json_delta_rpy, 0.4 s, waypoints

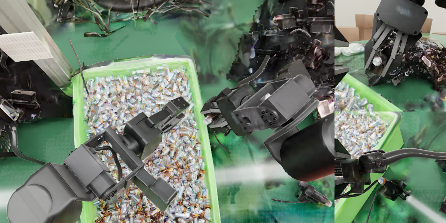R 315 -93 171, 18 41 -90, -85 -40 -35, 29. L 332 -22 201, 50 -80 -34, -25 24 -94, 32. Camera 159 29 860, 25 -4 -97, -16 -99 0

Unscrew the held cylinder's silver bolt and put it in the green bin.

{"right": {"position": {"x": 47.2, "y": 26.6, "z": -0.2}, "rotation": {"roll": 8.4, "pitch": 1.3, "yaw": -0.4}, "grip": 0.00}, "left": {"rotation": {"roll": 0.0, "pitch": 0.1, "yaw": 0.0}, "grip": 0.28}}
